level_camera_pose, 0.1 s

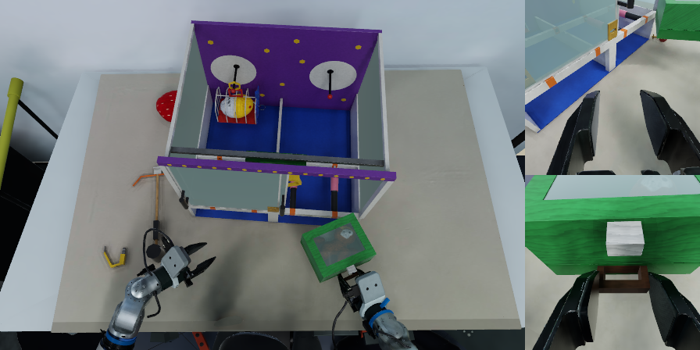R 194 927 128, -33 55 77, 92 2 39, 44. L -144 895 179, 76 35 55, 59 0 -81, 37. Camera 1044, -1 92 39, 100 1 0
R549732282467555577592502539044 L464724295576535555559500419037

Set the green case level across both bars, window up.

R549729283466552579592501540000 L464724295576535555559500419035
